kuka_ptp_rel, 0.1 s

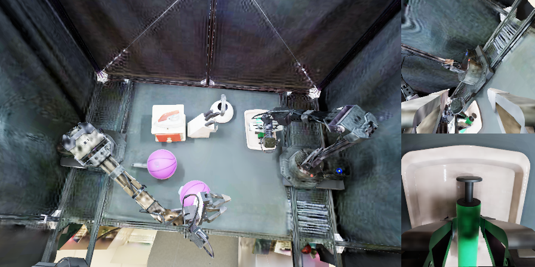R joints -42 -2 52 0 38 -137, 164 -284 20, 1 1 -100, -9 100 1, 29. L joints -37 23 -2 88 49 -40, -220 -93 256, 23 -94 -25, -48 12 -87, 47. Camera -296 0 1042, 39 1 -92, 8 -100 2

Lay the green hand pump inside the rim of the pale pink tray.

R: PTP_REL {A1 -0.41, A2 -0.67, A3 -0.46, A4 0.02, A5 0.62, A6 -0.21}
R: GRIP(0.0)
L: GRIP(47.8)
